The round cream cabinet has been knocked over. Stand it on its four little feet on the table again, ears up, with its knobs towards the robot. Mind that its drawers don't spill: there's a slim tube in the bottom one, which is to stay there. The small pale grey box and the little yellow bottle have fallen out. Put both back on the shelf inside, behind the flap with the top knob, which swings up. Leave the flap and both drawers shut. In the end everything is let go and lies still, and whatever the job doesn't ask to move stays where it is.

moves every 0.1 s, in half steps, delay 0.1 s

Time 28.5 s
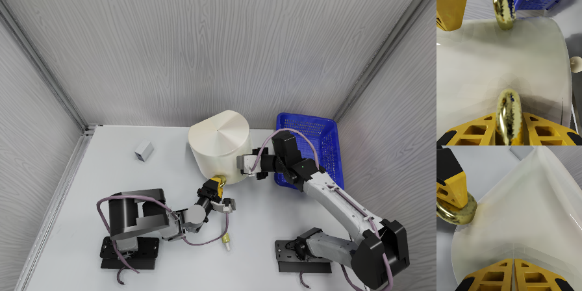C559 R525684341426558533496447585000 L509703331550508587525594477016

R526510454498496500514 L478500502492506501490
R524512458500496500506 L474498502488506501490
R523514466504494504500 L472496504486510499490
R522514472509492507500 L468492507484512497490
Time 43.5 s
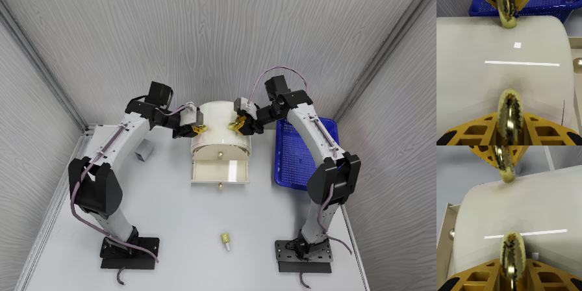C559 R521671371421562502506504600016 L491674370581558512501519402016

R497482554488504505490 L497496538471498492490
R498486550488504505490 L497500534471498492490
R500492542492504505490 L498506528475498492490
R499498536497504506490 L498510520479496492490
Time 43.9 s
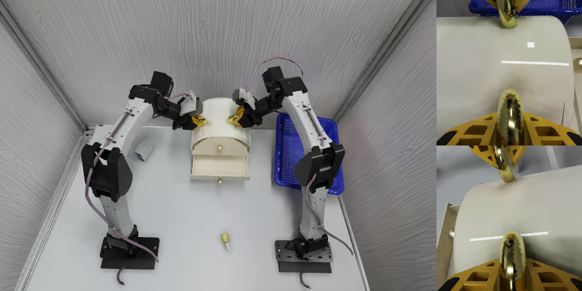C559 R520671377422562496507515599016 L491674377581558505500507400016

R500508528496504504490 L497520510481496494490
R500516522496502504490 L496528504479496494490
R500522520496502504490 L496534502480496496490
R500524518496502504490 L496538500480496496490
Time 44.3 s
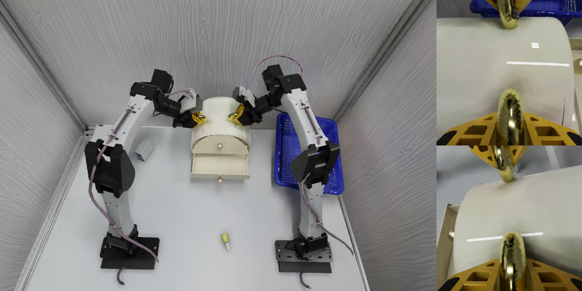C559 R520671379422562495507518598016 L491674378582558503501505400016

R499522516 L496540498480496498490
R499520512498502504490 L496542496482496498490
R501522512 L494542495482498498490
R499522510 L493542493482498498490
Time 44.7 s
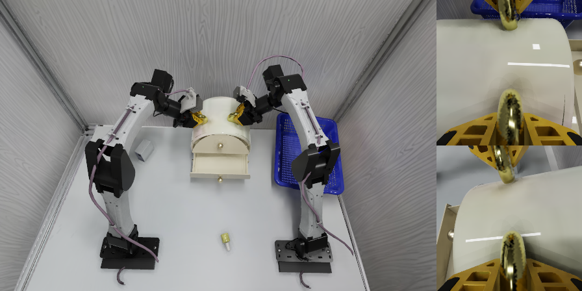C559 R521672379421561495507517598016 L492674379582557503501505400016

R497522508 L491542493482498500490
R499520508 L491542493482498502490
R495520510500502498490 L492538497484496501490
R493520511502502496490 L494532499486498499490
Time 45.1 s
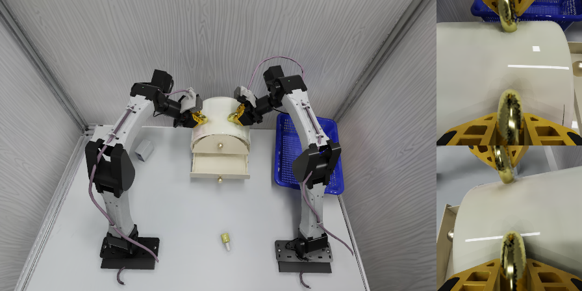C559 R521672379420560495507517598016 L492674379583556503501505400016

R491520513 L494530501488498499490
R493520513 L494530501488498499490
R493518513 L494530501488498499490
R493520513 L494530501488498499490
R493520513 L494530501488498499490
R493520513 L494530501488498501490
R493520513 L496530498488498501490
R493520511 L496528498490498503490
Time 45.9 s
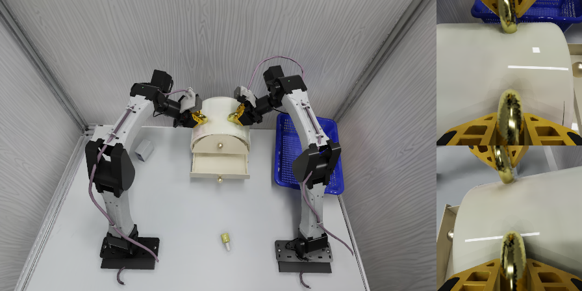C559 R521672379420560495507518598016 L492674379584554503501504400016

R493520511 L494528499490496505490
R493520511 L494528499490496505490
R493520511 L494530499491496507490
R493520511 L494528499491496507490
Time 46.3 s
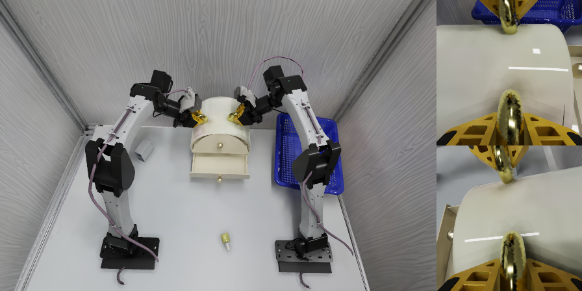C559 R521672379420560495507518598016 L492674379585553503501504400016

R493520511 L494528499491496507490
R493520511 L494530499491496507490
R499500508506500499490 L496512498496498502490
R505482506508498503490 L496496500502500498490
R505482506508498503490 L496498500
R503482506508498503490
R503484506508498503519 L498498498502500500527
R503484506508498503519 L498498498502500500527
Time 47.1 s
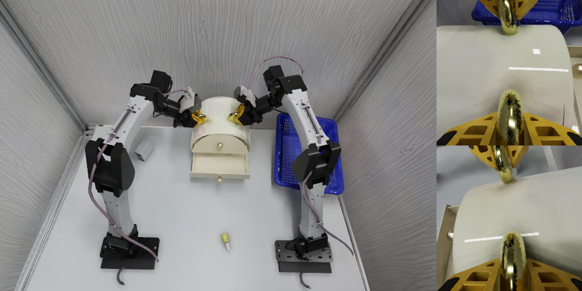C559 R521672380420560495508518598018 L492674379586552502501503400019

R503484506508498503515 L496502500502500504520
R502486504506498503500 L488512503507498509500
R502488504506498503500 L487516507509498513500
R502488502506498503500 L485518507511498515500
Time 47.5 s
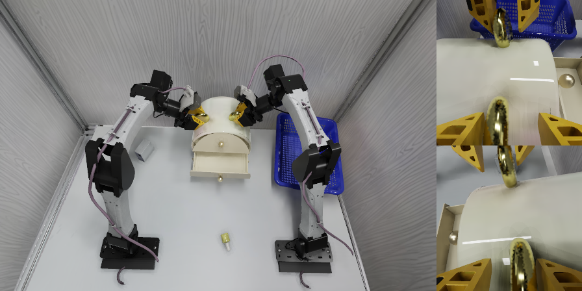C559 R521671380420561496508516598034 L493671378589546500500500400042

R508490503504498504500 L477508508513498515500
R515492507502498504500 L469496511515498515500
R531478507506498503500 L449482509518498517500
R543470508510496503500 L429470510521498516500
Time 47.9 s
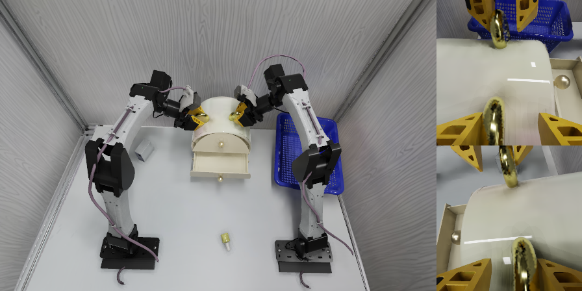C559 R521670379421561496508517598034 L492670377589546499500497400042

R558468503524498498500 L417480497532494523500
R566468496540500493500 L418492481543494530500
R554468471551498488500 L441496443558492541500
R542456450563496484500 L461490419573490550500
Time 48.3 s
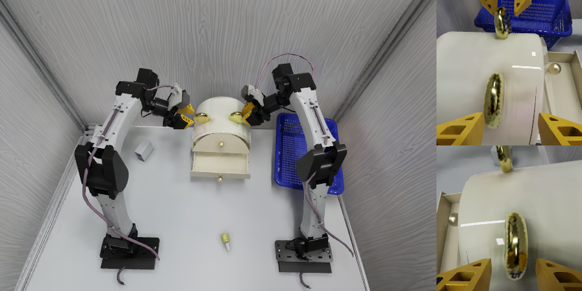C559 R529670380423564502509508599034 L483667375587548505504503400042

R526466435567494484505 L478506404575488560500
R518488432565494482505 L493530400574486564500
R506514427561496483500 L497562416572482566495
R500528428559496483500 L492580430570476566495
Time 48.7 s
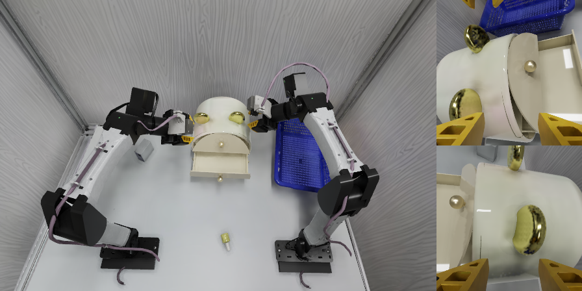C559 R532665372427563526508469595039 L486663356580554525499543410041

R498536428557500483500 L491586445574472564500
R496536432559500485500 L488584455581470559500
R496538434559502487505 L485582465585466553500
R498540434557502489505 L481582472587462551500
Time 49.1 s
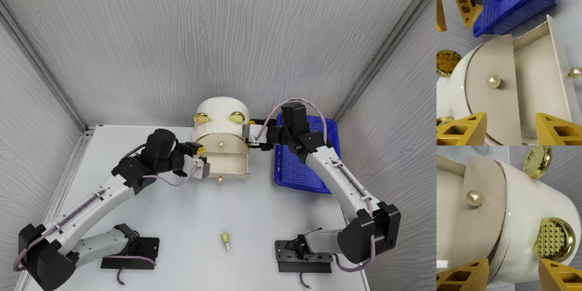C559 R529669361429553546504437578040 L496673338572553544489572431038

R502540436557504491500 L478590480589460548494
R503540438559506491500 L475598484591458548494
R509540439557508491500 L458610500587458555495
R515542442555508489500 L447622513584456561500
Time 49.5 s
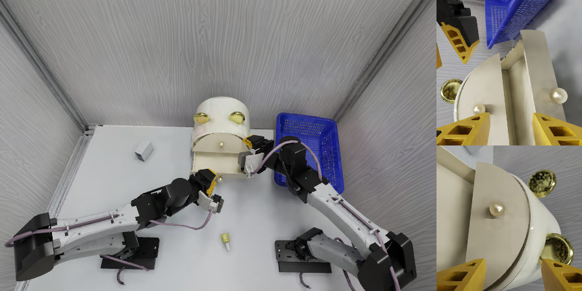C559 R526673349429534562504414551043 L505686325570535562485592465032

R518536458543510488500 L427624536574456568500
R520530474533510489500 L416624551565458573500
R517518490519510490500 L418598553550464568500
R514512497511506491500 L430576544539472561500
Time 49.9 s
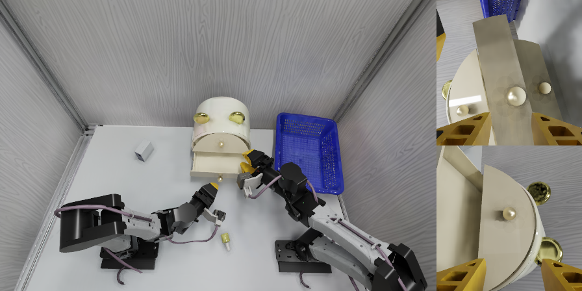C559 R527677341430520569503405531043 L504705325561523576472596493031

R510502501506504495500 L439536537530474544500
R508502501 L447516533521474534500
R508502499 L452500528518474525500
R508502499 L456492528516474519500
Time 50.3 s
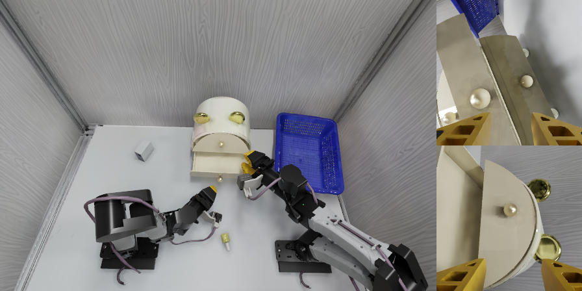C559 R527678341431520570503404529043 L502712326558524578460592501031

R508502499 L458490528516474517500
R508502499 L458490528515474515500
R508502499 L458488530515474515500
R506504499 L458488528515474515500
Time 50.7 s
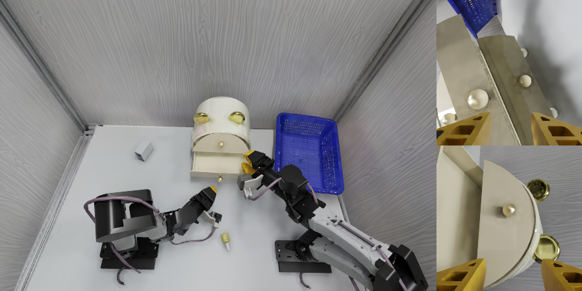C559 R527677341431519570503404529043 L502712326557525578459591501031

R504506502 L458488528515474515500
R504508502 L458488528515474515500
R504508502 L458488528515474515500
R504508500 L458488530515474515500
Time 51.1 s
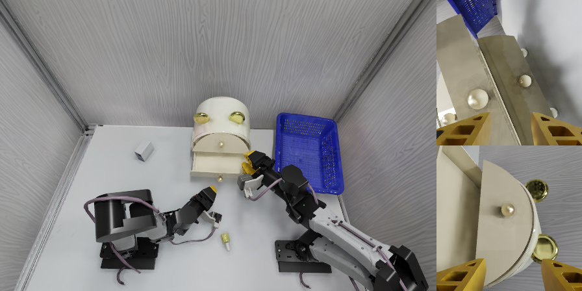C559 R528677341431519570503404528043 L502712326557525578458591502031

R504508500 L462488527515476513500
R504508500 L466490523513478509500
R504508500 L470492521511480507500
R504506500 L470494519509480507500
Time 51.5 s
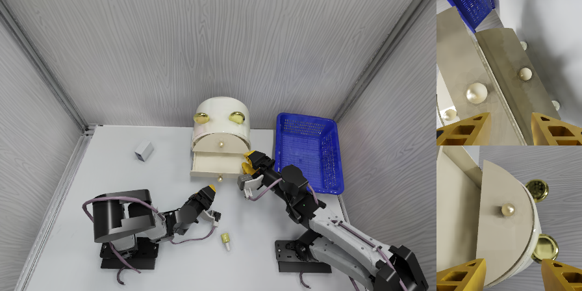C559 R528677341431519570502404528043 L501711328554524581456590503031

R502504500 L470494519509482507500
L470494519509482507500
L472496519509482507500
L471496517506482505500
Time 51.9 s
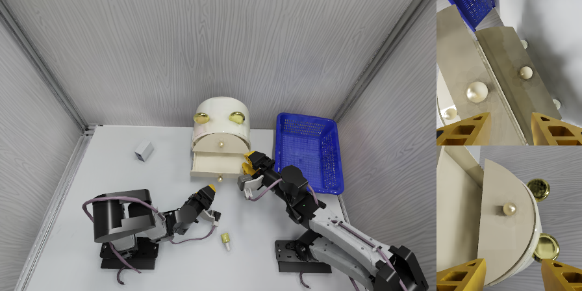C559 R528677341432519571502404528043 L500711328554524581455589504031

L471496517506482505500
L471494517506482505500
L471496517506482505500
L471494517506482505500
L471496517506482505500
L471494517506482505500
L471496517506482505500
L471494517508482505500
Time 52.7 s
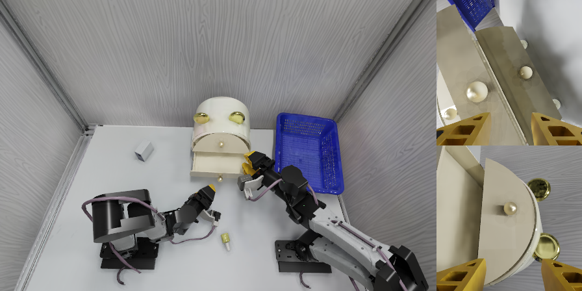C559 R528678341432519571502404528043 L500711328554524581455589504031

L471496517508482505500
L466496525509480507500
L459500532509478511500
L465494541511478509500
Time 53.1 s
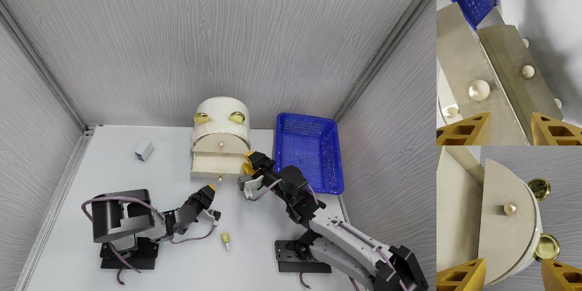C559 R528678341432519571502404528043 L500711329553523581456590504031

L476488546510482505500
L482488550508486503500
L488490551508490503500
L493492553508492503500
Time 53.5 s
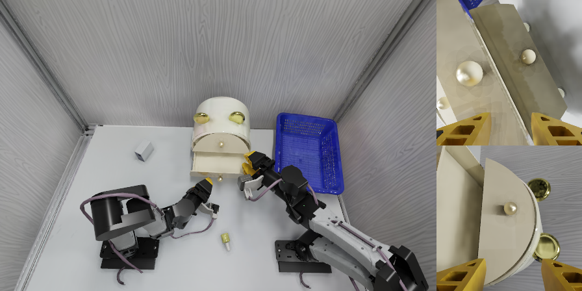C559 R528678341432519571502404528043 L497709335549521584456590503031

L493496553506492503500
L493498555504492504500
L493498559506490503500
L493498561506490503500
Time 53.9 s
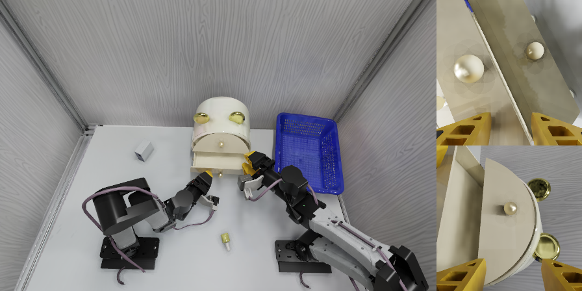C559 R528678341432519571502404528043 L497708342550520584458591504031

L491498563506490501500
L491498561506490501500
L491498561506490501500
L491498561504490502500
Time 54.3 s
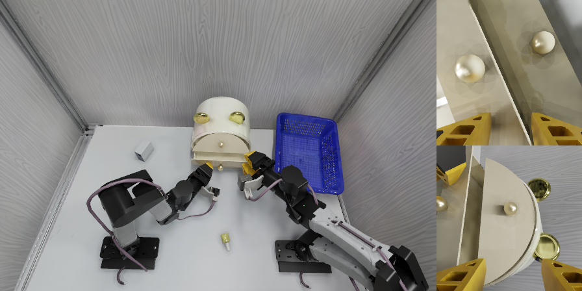C559 R528678341432519571502404528043 L498708350551518584460591504031

L491500563504490502500
L491500561504488502500
L489506559502488504500
L488506545503488506500
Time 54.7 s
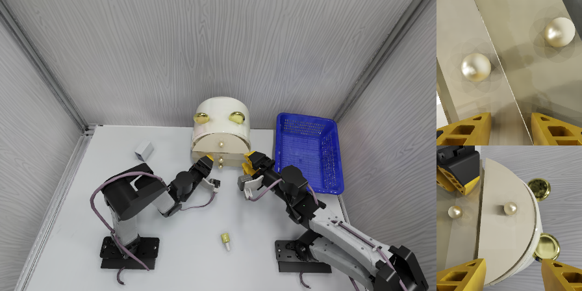C559 R528678341432519571502404528043 L499707357551516584463593505031

L487506539503488506500
L487506539503488506500
L486506543503486506500
L484504544505486506500
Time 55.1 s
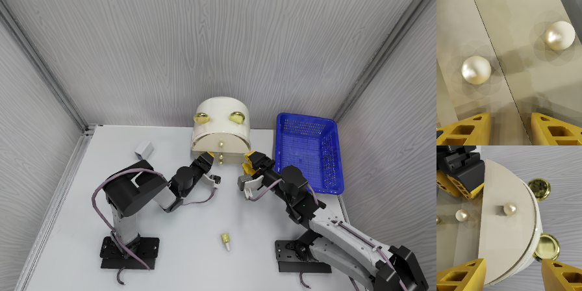C559 R528678341432519571502404528043 L499708361552516584463593505031

L483504536505486508500
L483504532505486508500
L483502530505484508500
L482502528505484506500
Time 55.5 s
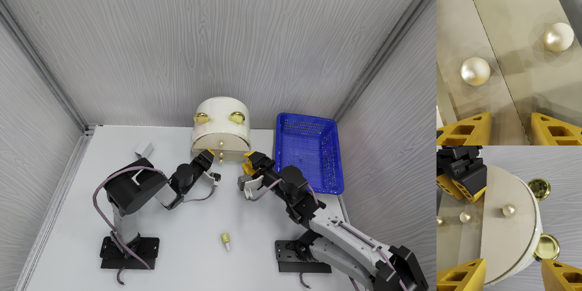C559 R528678341432519571502404528043 L499708363553516583463593505031

L482504526505484506500
L482508520503486506500
L483512516501488506500
L483514510498488504500
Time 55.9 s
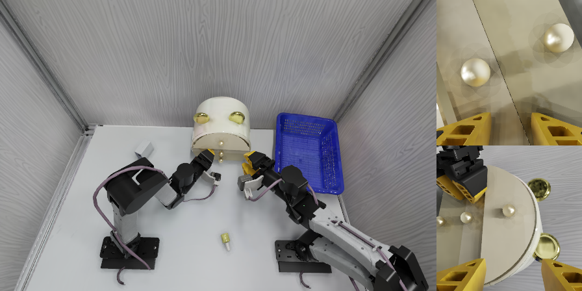C559 R528678341432519571502404528043 L500708364553516583463593505031

L483514510498488504500
L483514510499488506500
L481514512499488506500
L481514512499488506500
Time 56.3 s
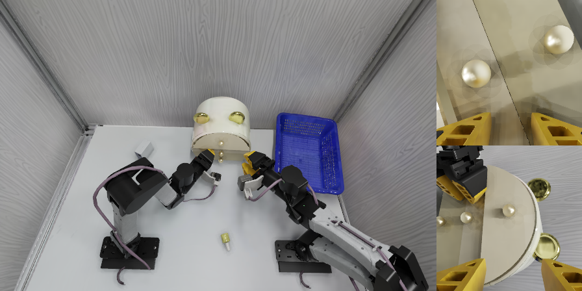C559 R528678341432519571502404528043 L500708363554517583463593505031

L481512512498486504500
L479512512498486504500
L479512512500486504500
L479512512501486506500
L479512512499486506500
L479512512501486506500
L479512512500486504500
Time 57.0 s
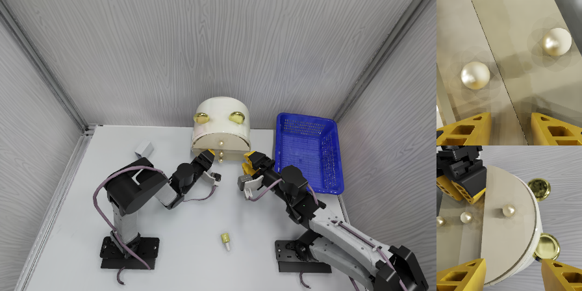C559 R528678341432519571502404528043 L500708363554517582463593505031

L479510514500486504500
L479510514500486504500
L479510514500486504500
L479510514500486504500
L479510514500486504500
L481512512500486504500
L485508509500488504500
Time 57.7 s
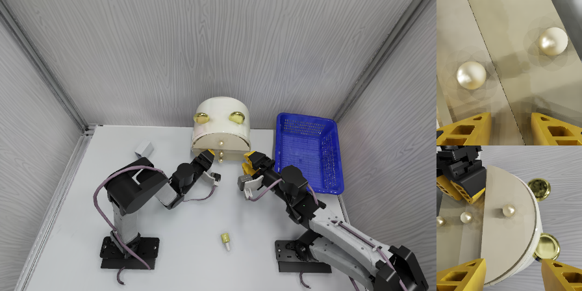C559 R528678341432519571502404528043 L500709364553518583462593504031

L487502507500490502500
L489500507502492502500
L489500507502492502500
L489500507502492502500
L489500507500492502500
L489500507500492502500
L489500507502492502500
L489500507502492502500
L485500511502490504500
L483500518503486506500
L484500519502486504500
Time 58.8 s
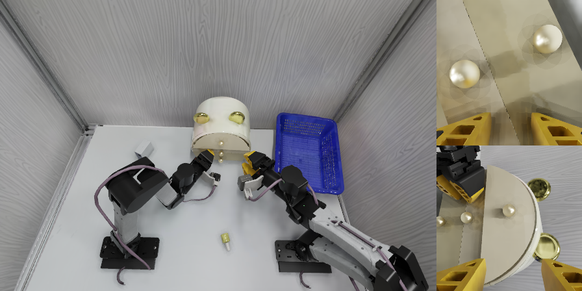C559 R528678341432519571502404528043 L499710364552518583462592503031

L484498521502488504500
L486498521502490504500
L488498521502490504500
L490498519504490504500
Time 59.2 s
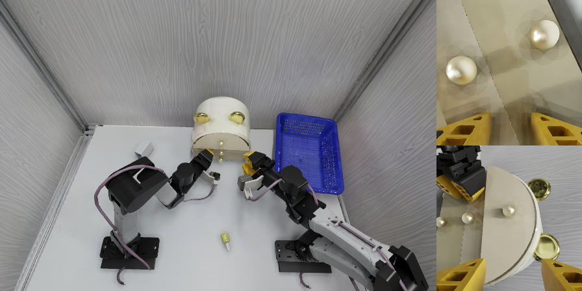C559 R528678341432519571502404528043 L498710365550519584461592503031

L491498517504492504500
L495498512502494502500
L499496506502498500500
L499494506
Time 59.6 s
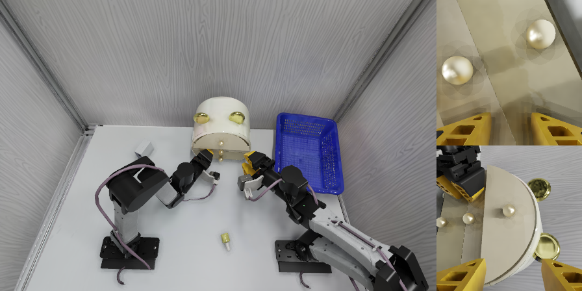C559 R528678341432519571502404528043 L498710365550519584461592502031

L499494506
L497494508
L497494508
L497494508
L497494508
L497494508
L497494508
L497494508
L499494506
L499494506
L500496504
L500496504
L500496504
L500496504
L500496504
L500496504
L500496502
L500496504
L500496502
L500496504
L500496504
L500496502
L500496502
L500496502
R500502500500500502500 L495498488502496502500
R502504500 L488500473502494504500
R502504500 L483500445500494504500
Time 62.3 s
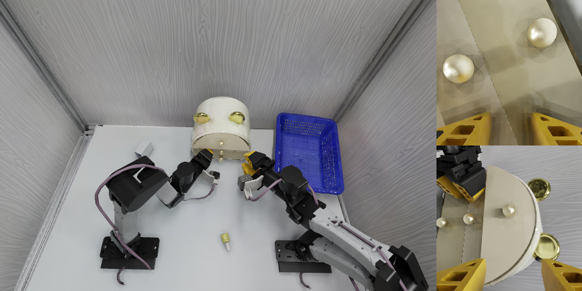C559 R528678341432519571502404528043 L498710366549518585461592502031

R500504500 L479504422496496504500
L497504398489502511500
L510502389481504518500
L534494381474508524500
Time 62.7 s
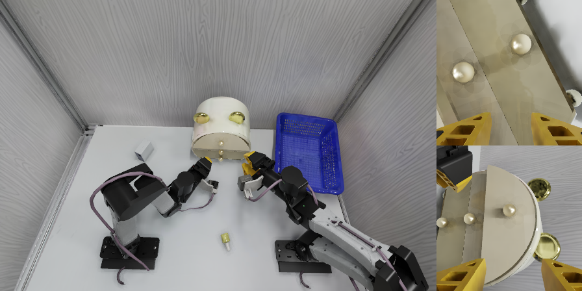C559 R528678341432519571502404527043 L497712354547526584454589498031

L550482383472508527500
R502504500 L556476381470508527505
R502504500 L560470380470508523505
L551480371466508525506
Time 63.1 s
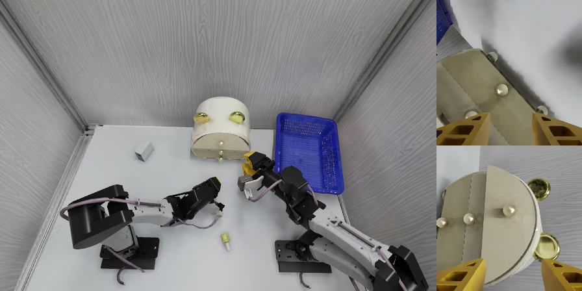C559 R528678341432519571502404527043 L504716332542556571430570487033

L546490365462508527500
R497506506 L544486360460506530505
R493512509498500498500 L544488358461504532500
R483522516500500498500 L539494352459502534505
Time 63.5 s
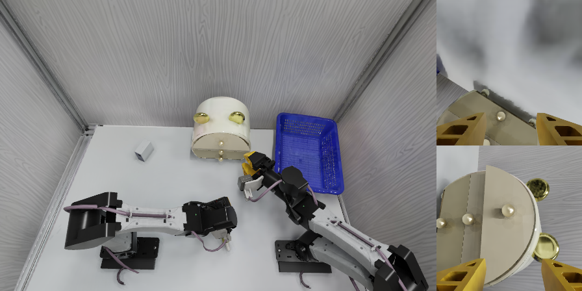C559 R528678341432518571502404527043 L510713310528579555412544482040

R478524520502500498500 L535498346457500534500
R472524525504500498500 L529502345459498536500
R468528527506502495500 L522506343459498538500
R462514529510502497500 L515524372464496529500
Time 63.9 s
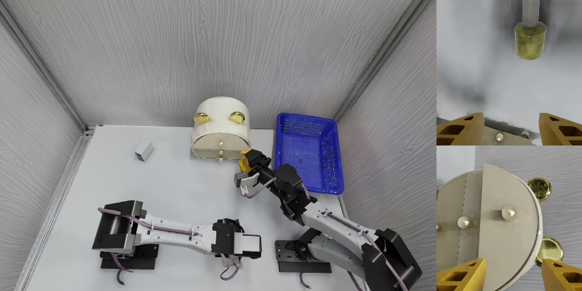C559 R525680345432515572504403524043 L515711288507591540403516480043

R459504532512502497500 L507538401470496523500
R461498534512502497500 L483550445480496520500
R459490536512502497500 L470554473487498517500
R461482536512500499500 L468540483491498513500
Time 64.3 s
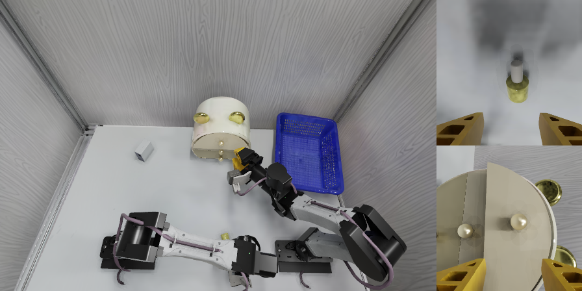C559 R520684350433514573504402522043 L518715276496595530403503478043

R461480536510500499500 L469532487493500513500
R466480529508500499500 L483518485493500509500
R470478523508500499500 L491512485494498505500
R477476514508498501500 L491512485494500505500
